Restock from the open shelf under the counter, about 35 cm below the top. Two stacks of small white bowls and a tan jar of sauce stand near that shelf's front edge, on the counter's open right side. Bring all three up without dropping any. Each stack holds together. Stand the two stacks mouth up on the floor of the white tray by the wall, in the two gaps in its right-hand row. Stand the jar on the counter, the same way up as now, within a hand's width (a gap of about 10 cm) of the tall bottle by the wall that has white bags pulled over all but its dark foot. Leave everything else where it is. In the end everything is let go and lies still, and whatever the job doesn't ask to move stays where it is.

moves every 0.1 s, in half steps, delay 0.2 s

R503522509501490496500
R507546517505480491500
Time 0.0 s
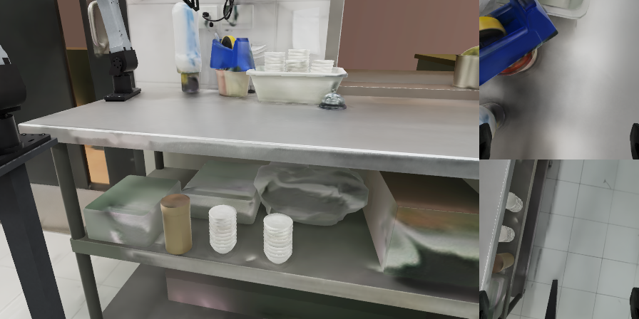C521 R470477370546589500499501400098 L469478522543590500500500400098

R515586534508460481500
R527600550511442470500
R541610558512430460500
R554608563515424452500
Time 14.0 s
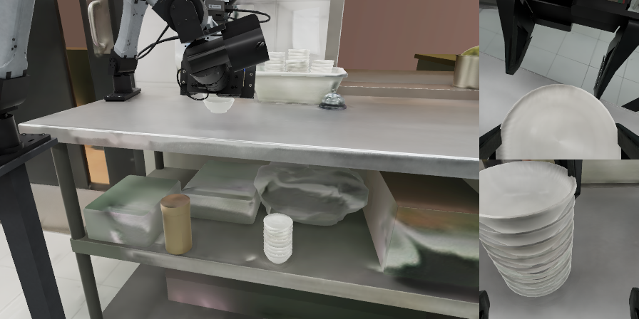C521 R496524421516535592598502483097 L491512438511568427402495481073

R556550371497566495500 L576432573495418488490
R556600406495550496500 L581442563497416491490
R550636438493536496500 L581454564497412495490
R540670471492520498500 L579460570499410496490
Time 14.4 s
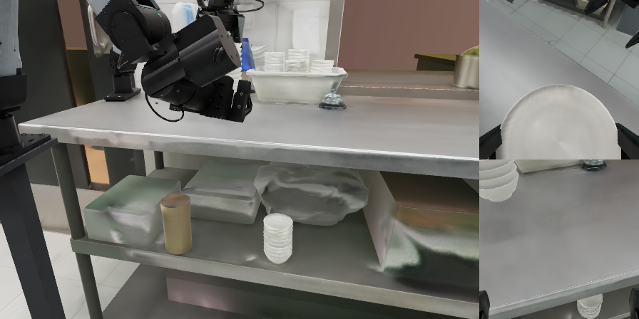C521 R498529400543534584588504453097 L497504451535567435413498451073

R527682487490512497500 L578452572498408493490
R526676491490506493500 L582440580497408491490
R527670494488504490500 L581434583497408489490
R534668498489502488500 L581446592499408491490
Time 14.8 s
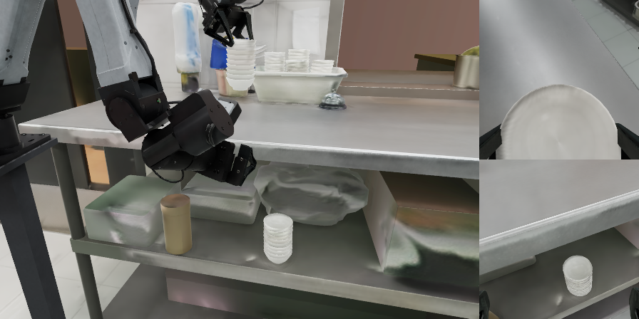C521 R500556395549536579583508445097 L506502460557569455439499421073

R537666503488500486500 L578468601502406494490
R550664515489498488500 L575494611504406499490
R561662527490498491500 L573506623508404502490
R576646540492496493500 L568504626508406502490
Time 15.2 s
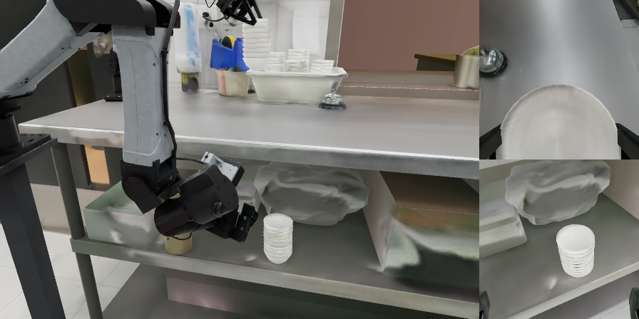C521 R503584396549537579584506446097 L517491469573565478473497404073

R582632546493496496500 L562496624508410500490
R565600539 L544496603509426499490
R546578527496502505500 L526502585510442501490
R513556512496504511500 L508510563512460502490
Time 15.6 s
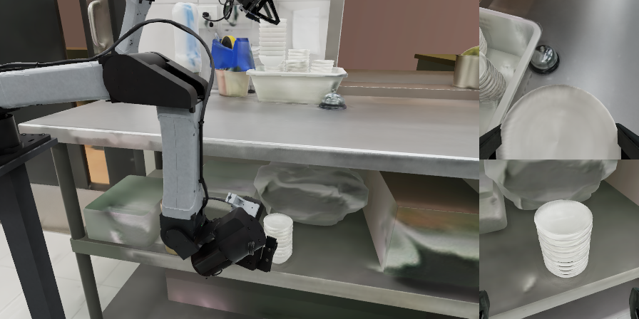C521 R515605403547536581587499451097 L529490482575566507513496401073

R499546502496506511500 L501514544512474502490
R488540498496506511500 L500512534512480502490
R489538496496506511500 L504510528513484500490
R488538498497506510500 L504508526513486500490
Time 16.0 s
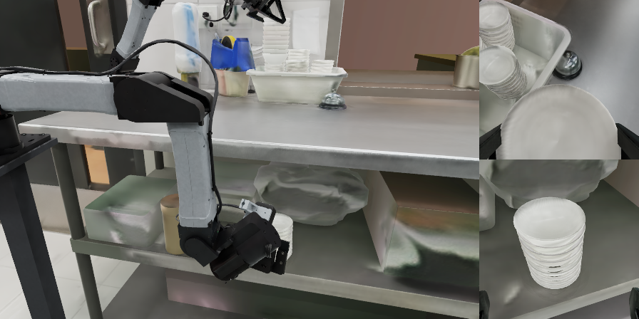C521 R520609406546535581588498452097 L530489488572567518527496404073

R488538498497506510500 L507508525513488498490
R489532496498506508500 L506506521511490497490
R494518498498504506500 L505500518509492497490
R502504499 L504498514505494497490
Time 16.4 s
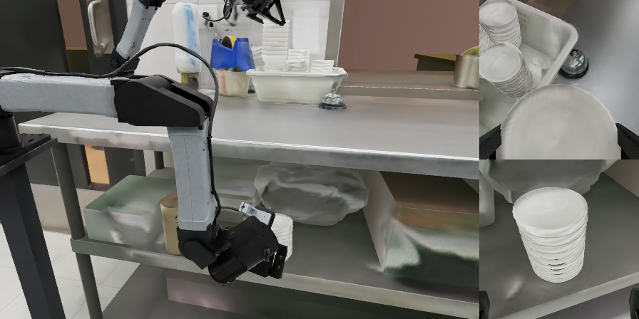C521 R519612405546538580587500450097 L530490489571567522530499405073

R506496500 L502498507
R504496499 L501498502
R502496501 L500500500
R501496502
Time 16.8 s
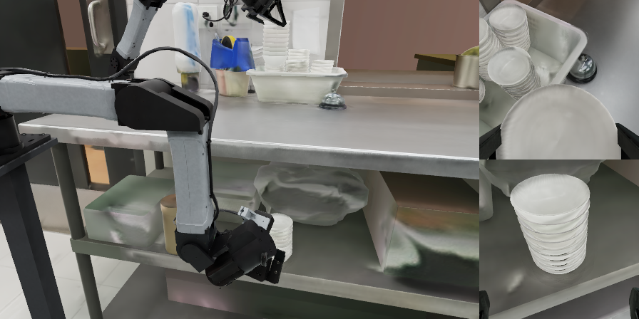C521 R519614405547539579586502449097 L531490491571565526534501406073

R501496502
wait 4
R511512520501496496500 L527498502504504493490
R520528536503494497500 L553498504508506488490
R532546560505492497500 L594498508515510477490
R527562577506492500500 L624500511520514469490
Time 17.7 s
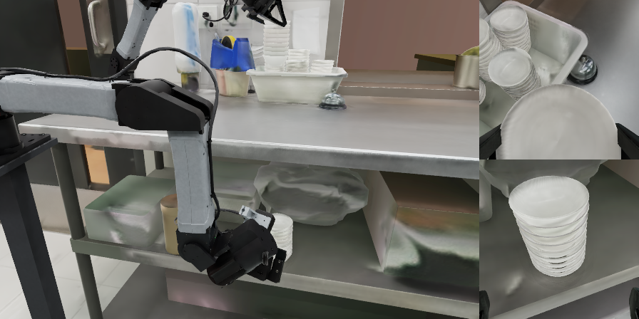C521 R520614406547538580586500450097 L532490491572564526533501406073

R523556580505496506500 L635496516523518465490
R525544577502500507500 L636486521524520461490
R525526556502504507500 L620480533521518467490
R526516537501506504500 L603478540515518471490
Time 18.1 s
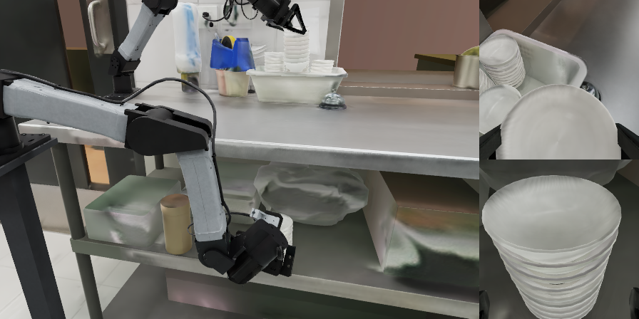C521 R526621419543535584589498455097 L548495495579555528529507405073

R516516517500508506500 L583498544511522485490
R506520508500506508500 L571514543509526492490
R502522501500506508500 L556528523504532499490
R500522500498504506500 L544536501501538504490
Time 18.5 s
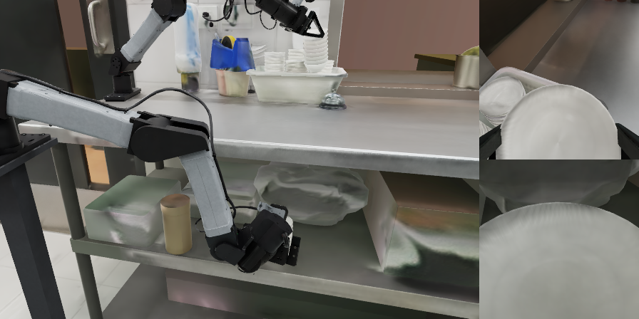C521 R530622428542534584590499455097 L562497505584545528526512404073

R496518499 L532544483498540508490
R494518498 L526552477496542511490
R494516498499502504460 L521554473496542513490
R495514496499502502460 L518552476496540513490
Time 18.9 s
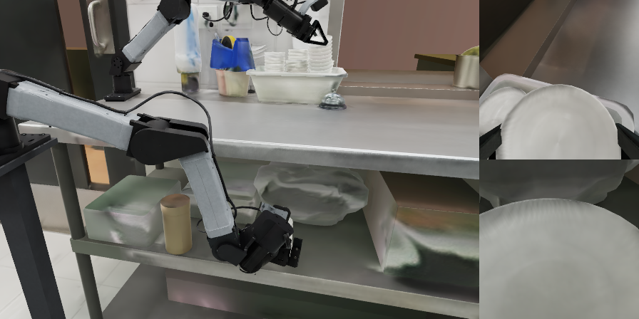C521 R531622428543535583589500454097 L567502512585549520515514402073

R495514496499502502460 L512546481496538513490
R495514496499502502460 L509538484494536513490
R495514496499502502460 L506524481493534508490
R493514496499502502460 L506514479494532506490
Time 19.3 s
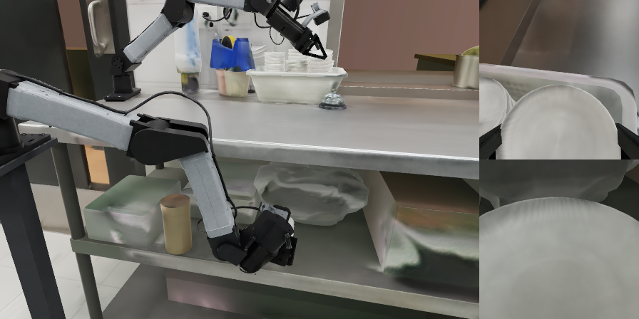C521 R531623428543535583589500454072 L569513512581558508500513401073

R493514496 L505504476495526503490
R493514496 L506498475496522499490
R493514496 L505496476496516499490
R492512498 L505494478497514497490
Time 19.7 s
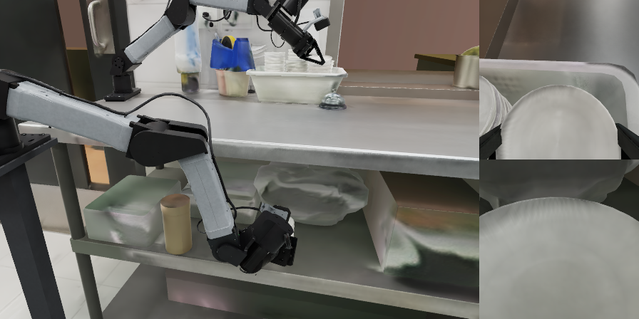C521 R532623428543534583589500454072 L569516513579562500491512401073

R490512497 L506492481497512497490
R492512498 L506492481497512497490
R490512497 L507492483497510495490
R490512499 L505492489497506495490
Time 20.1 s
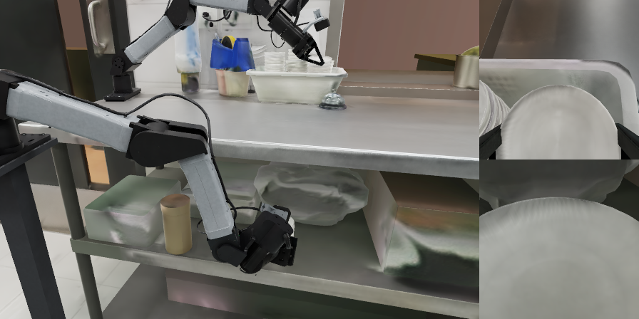C521 R532623428543534583589500454072 L568516512578563497487511401073

R490512499 L504494493
R490512499 L505494497
R492512500 L504496499
R490512499
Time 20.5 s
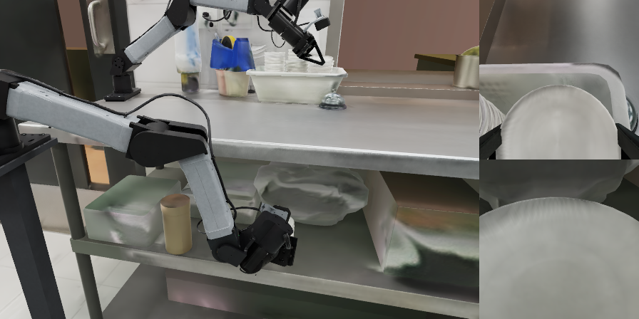C521 R532623428543534583589499454072 L569516510578562494484510402073

R492510500
R492510500
R492510500 L498504501
R494510500 L498506501
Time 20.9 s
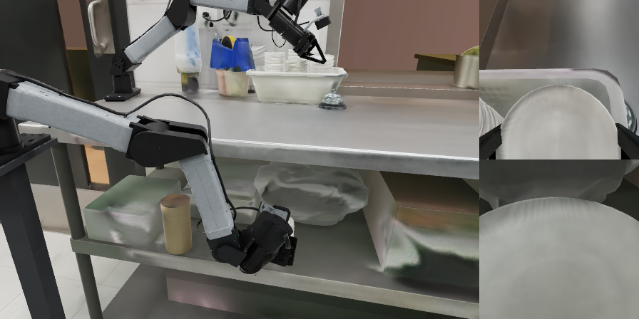C521 R532623428544534584589499454072 L569515510579560493484510402073

R494508498 L498504501
R494508498
R494508498
R494508500
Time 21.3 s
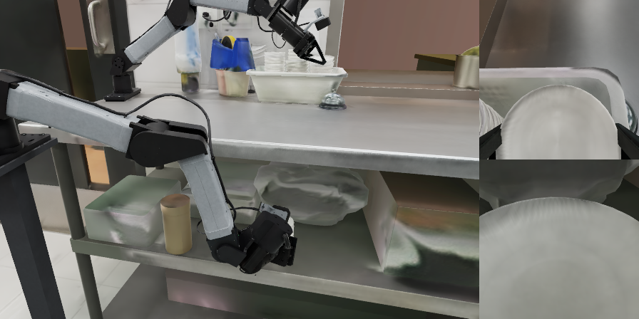C521 R532622428544534584589499454072 L569516510579561493484510402073

R494508500
R494508500
R494508498
R494508498
R494508498
R483498480 L502510501499502504490
R474488461 L508522502498506508490
R457472435499502504490 L510526503497506510490
R456456411 L511528505497506510490
R500500500500500500490 L500500500500500500490
R500500500 L500500500500500500490
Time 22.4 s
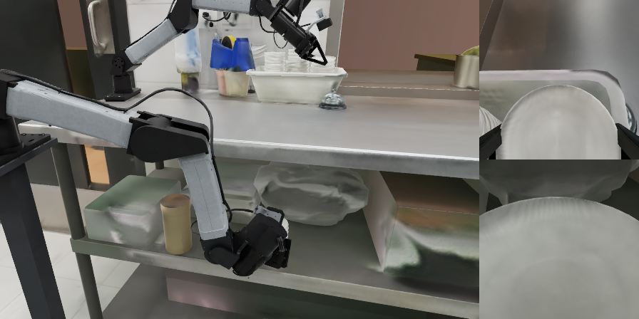C521 R527623426543534584589499455072 L571517510578561492483509402073

R538498520500500492490 L501494498
R515500511 L504478501
R511500505498506506490 L503476497
R511500505498506506490 L503476497
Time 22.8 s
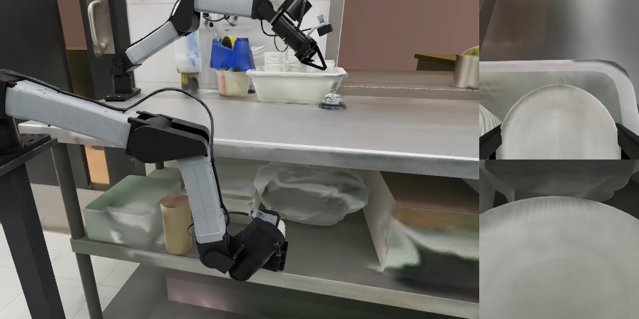C521 R525623424541532585590497457071 L571520511577564492482508402073

R511480505498506508490 L503478497499502496490
R511460505497508510490 L505480497499504498490
R512436502497510510490 L505482497
R517412499500508508490 L505492497500506500490
R506396466502510501490 L500516500501506504490
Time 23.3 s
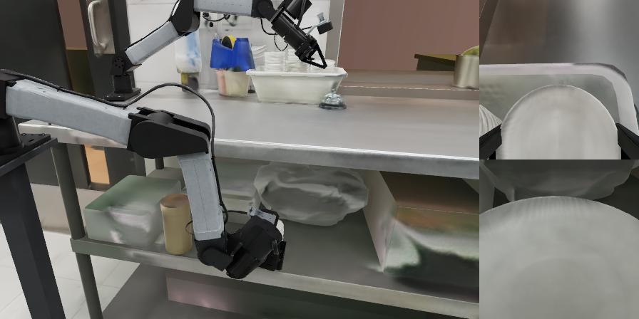C521 R523623424542536583589500455071 L571517511578562491482508402073

R497380436503512490490 L498534501501504509490
R494364410505512478490 L497540503501502509514
R513348389505514464490 L499538504501502509510
R540316389504512447490 L491512503501502504508
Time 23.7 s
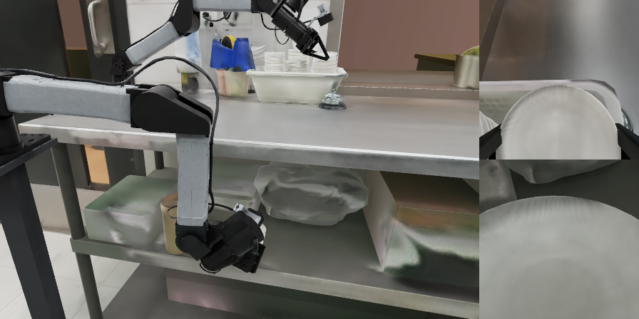C521 R507623418538548579584518449071 L572513510579561489481508402073

R558292394502506434490 L480494504499502502500
R568256421501498427490 L450484485496490499500
R568236443500492427490 L423450464492476493500
R568220475500488431490 L400418438484464483500
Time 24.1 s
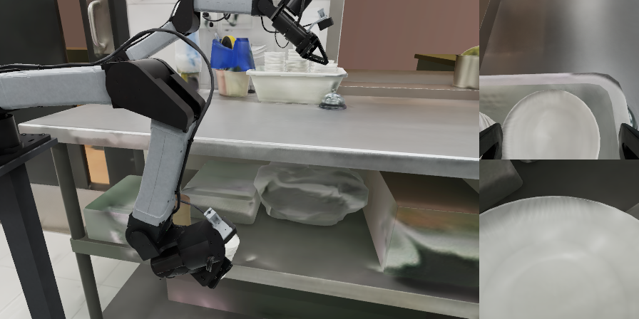C521 R492614401544553572573526437071 L571517511577562489480508402082

R567214493501486435490 L388410409482460478500
R560218504501486442490 L369430401482474482500
R546224506503486449490 L359450415485486487500
R534228511504488453490 L351466433490502493500
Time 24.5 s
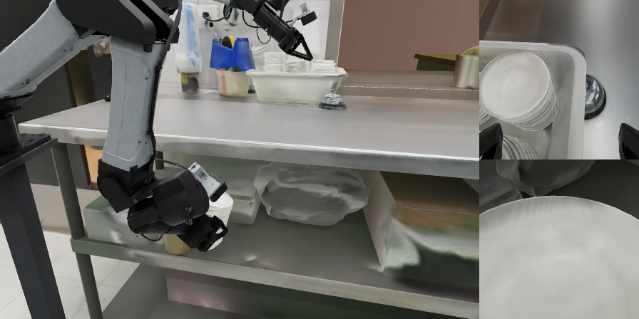C521 R491585396550550570573518435071 L554512500579560495491505401082

R525232514505488458490 L350470437494512494500
R515238526506482460490 L360472430495534494516
R510242536509478465490 L370476418497552495516
R518284579511454470490 L392484417497566495509
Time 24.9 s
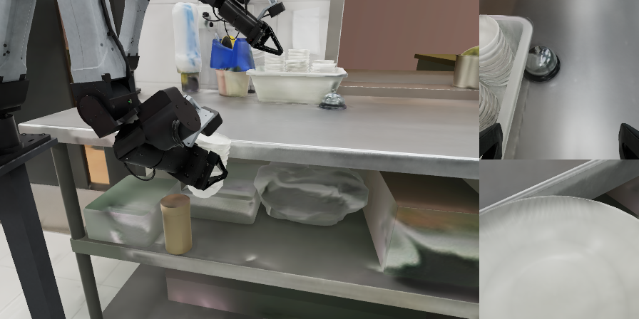C521 R491554396554548570575512435071 L530508487580559489485501401085

R530316614513434471490 L408494419501576498500
R540364642514418469490 L416500420502582499500
R535398651517414472490 L413502417502586499500
R525418652519426472490 L406502417502588501500
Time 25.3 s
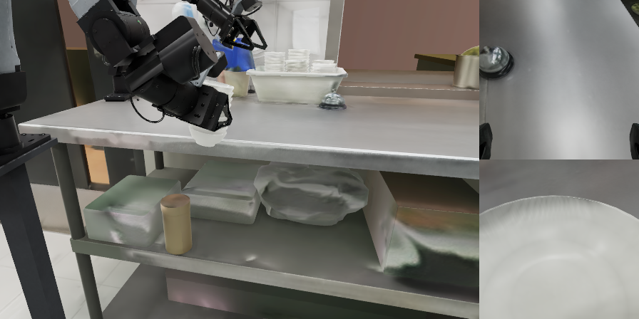C521 R493533407540547579586512450071 L516505475574557464457500410097

R521416651521440471490 L402500418502590501500
R517404622523458467490 L397502418504590501500
R522404599522472469490 L396500418503592503500
R531406556523486467490 L405506400503586503500
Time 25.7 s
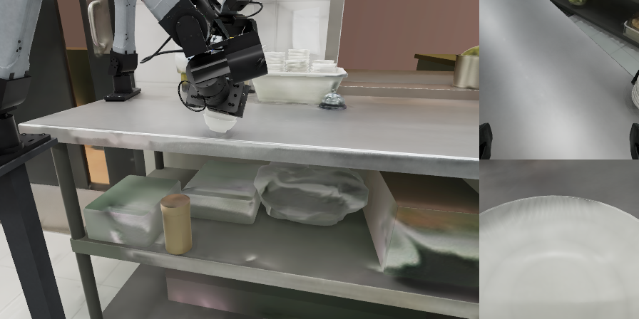C521 R494534430508546588597516483071 L506505464555556438425502434097

R537404530523492467490 L414526386504582507500
R540404519521496467490 L433550383507562512500
R541404517521496467490 L449558388507546512500
R541404517521496467490 L464550414507528512500
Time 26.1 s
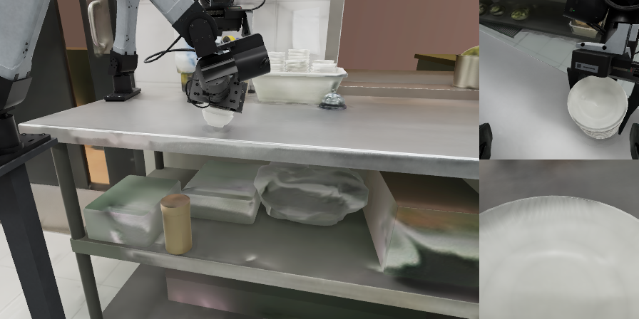C521 R492534438500545589598517491071 L498502449529554421405506468097

R541404517521496467490 L472538433505518512500
R537410516521496467490 L478524464505512510500
R525420514520494470490 L477518485503508509500
R514434510515494477490 L476520497505506510500
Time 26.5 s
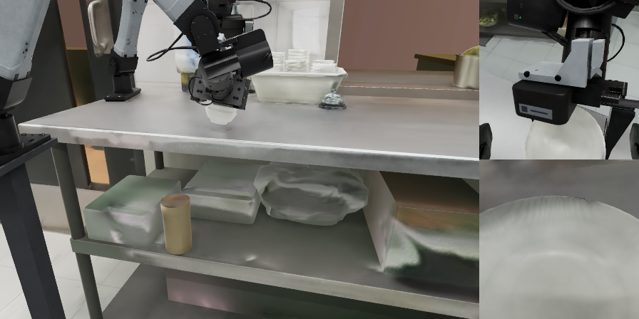C521 R495532438502544590599514491071 L496507434517555419402505483097

R508448507512496483490 L475522499505504512500
R505470504506498487490 L475522499505504512500
R501490502 L475522499505504512500
R498506499 L478520497505504510500
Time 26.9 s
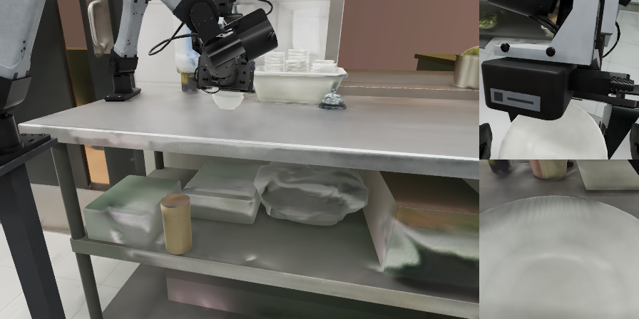C521 R497523440504537593600504494071 L496507433516555418401505484097

R496512499 L482518499504504507500
R496512499 L488514498502502507500
R496512499 L488514498502502507500
R496512499 L488514498503502505500
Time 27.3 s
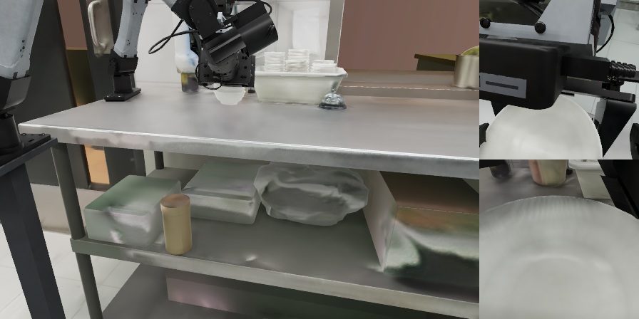C521 R498521440505535593600502494071 L495508433515556419401503485097

R499510498 L490512499
R501506498 L492510500
R502504499 L494508500
R502504499 L494508500
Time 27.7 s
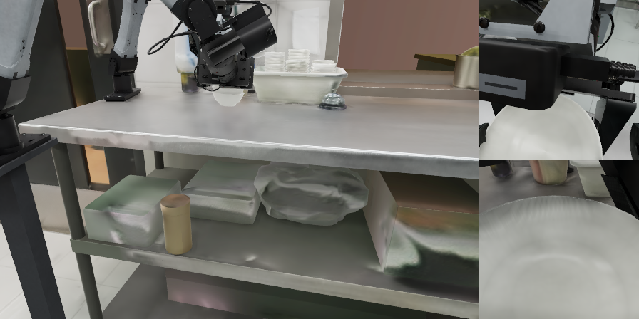C521 R497522440505536593600503494071 L494509433514557419401502485097

R502504499 L494506500
R502504499 L494506500
L494506500
L496504501
L496504501
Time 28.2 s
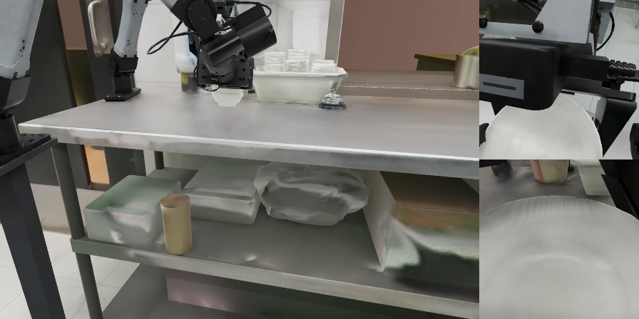C521 R497522440504536593600504494071 L494509433514557419401502485098

L496502501
L496502501
L496502501
L496502501
L496502501
L496502501
L496502501
L496502501
L496502501
R494500494501498498490
R484500491501496496490
R479500487503496497490
R474498484503494497490
R479492485505496497490 L504494499
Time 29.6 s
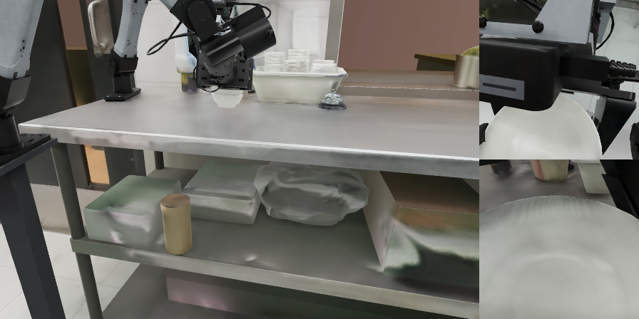C521 R496523440504537593600503494071 L493510433513558419401501486098

R485486487 L511490499
R486484490 L513490500
R488484490 L515488500
R488484490 L515488500497496495500
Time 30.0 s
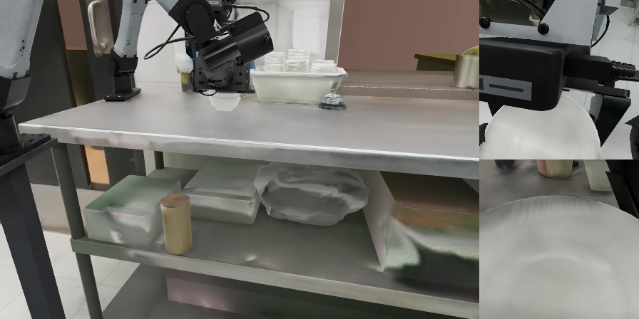C521 R495525439503537593600500496071 L492511433510559420401499487098

R488484490 L515490500
R488484492 L515490500
R488488498 L515490500
R486494504 L514490502
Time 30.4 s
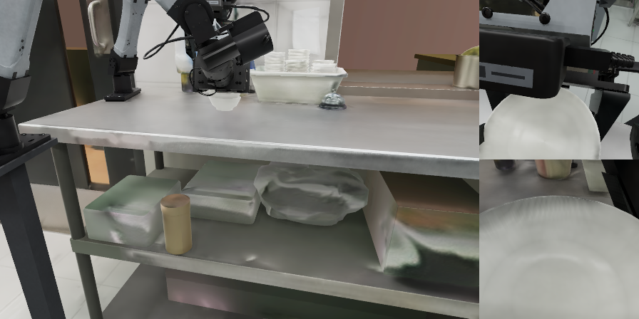C521 R495524438504536593600500495071 L492511433510558419401499487098

R485502508 L514490502
R489506507 L513490500
R494504506 L513490500
R497502503 L513492500
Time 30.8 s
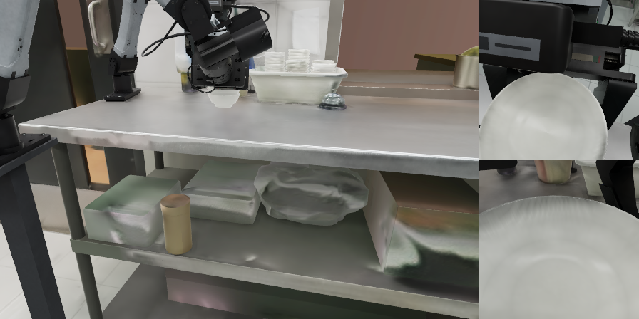C521 R494522437504535594600501495071 L492511433510558419401499487098

L510492501
L508492500
L504494499
L502496499
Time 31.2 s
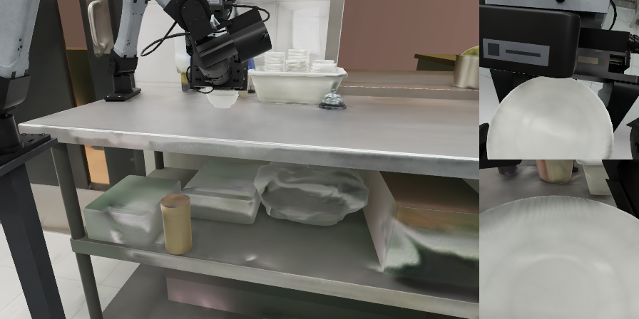C521 R494522437504535594600501495071 L492510433511558419401500486098

L501496498
L500496500
L500496500
hold
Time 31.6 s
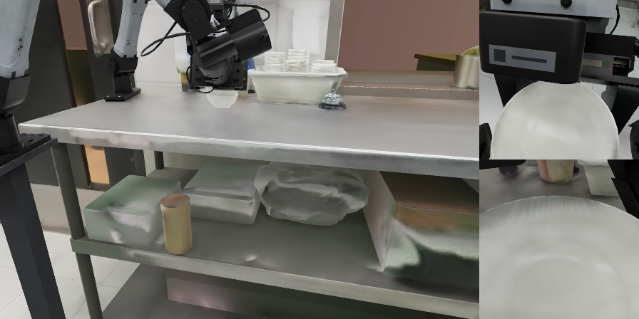C521 R494522437503535594600501496071 L493510433512558419401501486098

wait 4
L503504497501502502500
L507508492500502506500
L504512493502502507460
L497526497503502509460
L491536503507502512460
L498534506506500508460
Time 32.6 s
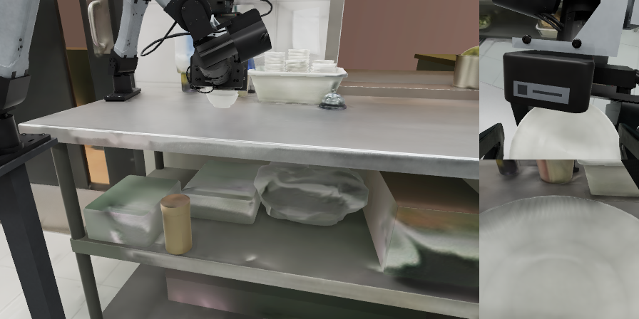C521 R494522437504535594600501496071 L494507431513556418401502486076

L496534505506500508460
L496534505506500508460
R500502500498500499528 L496534505506500508490
R502500501498500499527 L498532506506500508490
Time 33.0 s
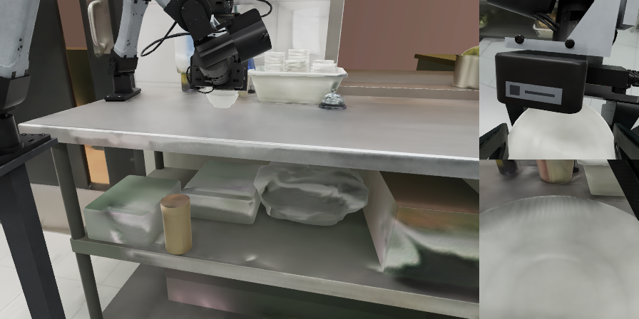C521 R494522437504535594600501496071 L494507431512556418401502487073

R502500501500500500524 L498530506506500506490
R502502499
R505504497 L501466498494500492490
R505504497 L504456495491502489490
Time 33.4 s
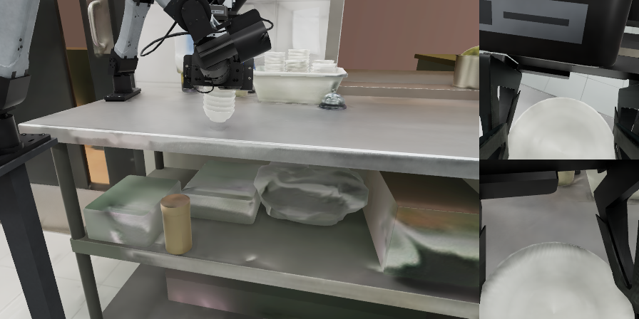C521 R493522438503534594600502497097 L493516432508562422401495486073

R504506472496504499500 L504456495491502489490
R502506446496508499500 L502458494490502491490
R489508398498522501500 L504454522492490491490
R478510359498536501500 L504456547494480494490
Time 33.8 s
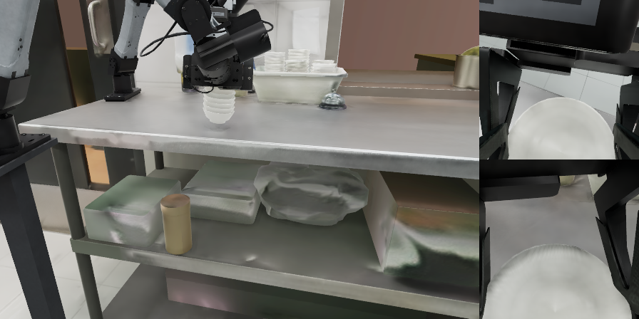C521 R493522437503534594600501497097 L493516432508562422401495486073

R450512355499554502500 L513458581497456497490
R437512370499564502500 L529458597499438498490
R439536391500568500500 L541458590499424498490
R459558393496570499500 L552458575499416498490
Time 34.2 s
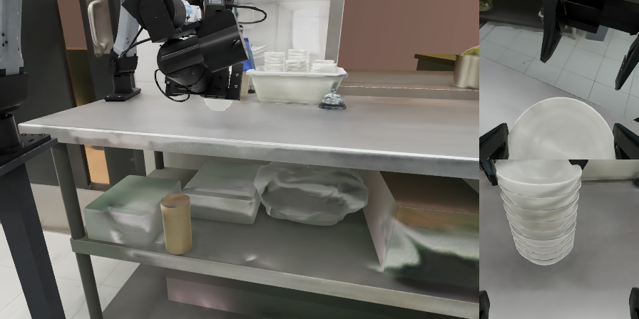C521 R488523416523535591597502475097 L492509441519559422403498475073

R487608419494554500500 L559460566499412498490
R506644445492538500500 L559468566498410499490
R521666473490520497500 L554472569500408500490
R522674484489512495500 L547474571500408500490
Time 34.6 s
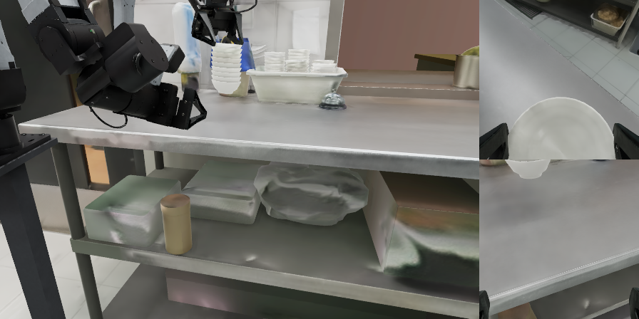C521 R477534402548535581585505448097 L498501453548559435419500441073

R525666487486506490500 L544476576500406500490
R526660489484504485500 L541476584500404500490
R522658496484500483500 L542470588501404498490
R510662503484496485500 L539464591501402496490
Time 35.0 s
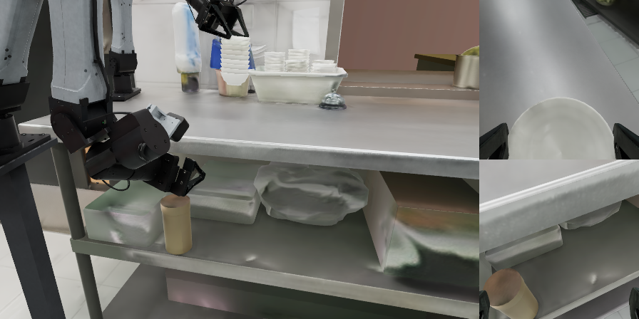C521 R476564402548539579582511444097 L503498462569560459449499414073

R465646525487484488500 L536470593501402496490
R428628545488474490500 L534490594504402499490
R391590563490464491500 L529514597509402505490
R366566574494458494500 L522526599512402508490
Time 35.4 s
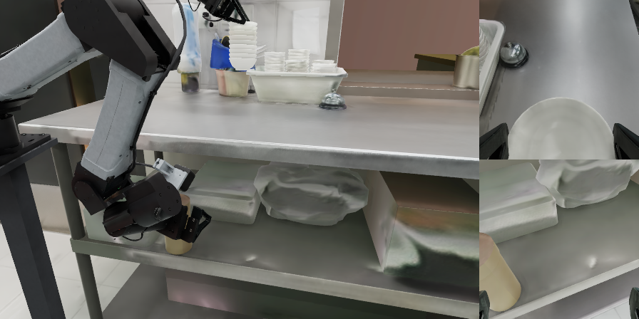C521 R476589404546540580586505449097 L509489473582557489490496401073

R385538561497464495500 L515524601514406509490
R402524545499472498500 L510518604515408507490
R434514526500484500500 L503516593517424505490
R452508513501492502500 L497520585519436506490
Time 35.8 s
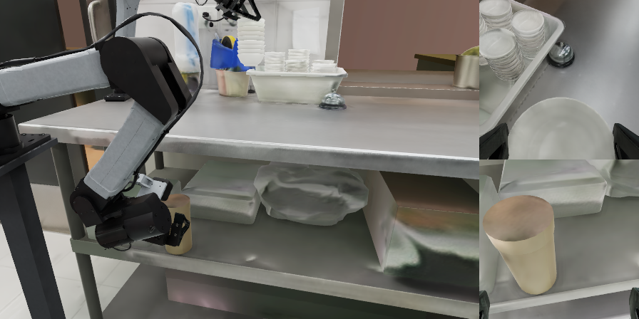C521 R462599414531542586594500466097 L514488482578560521530493405073

R462506507503496505500 L488526565523458507490
R463508505501498509500 L485526548525472508490
R463508505503500509500 L488524534525482506490
R463508505503500511500 L494520527524486505490
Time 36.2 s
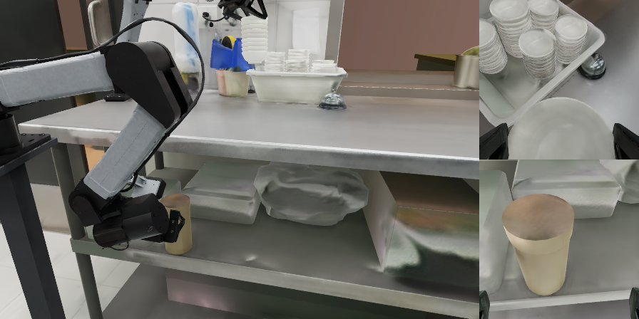C521 R459600415528541587596495471097 L516487490569561538554491416073

R467506505503500511500 L499518523522488503490
R482502503502500507500 L502516521522490503490
R494500500 L500516519522492503490
R496502501 L499508516516494501490
